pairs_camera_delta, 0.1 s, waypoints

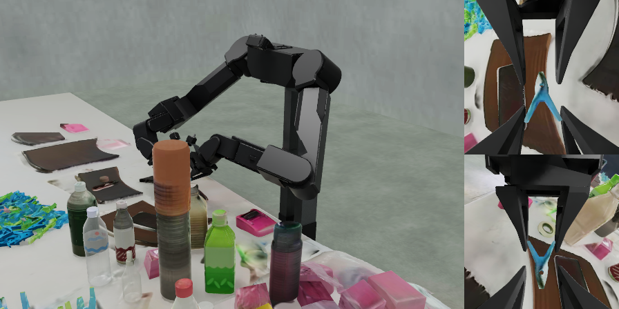R -189 64 1738, 66 60 -45, -50 -9 -86, 35. L -150 77 1715, -67 66 35, 53 9 84, 38. Base. Camera 800, 0 -94 -34

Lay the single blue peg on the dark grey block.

R: position x=+7 y=+5 z=-4 grip=+1 | L: position x=+0 y=+0 z=+0 rotation rx=-0.2 ry=-0.2 rz=+0.3 grip=-10 | base forward=+0 left=+0 turn_left=+0.0
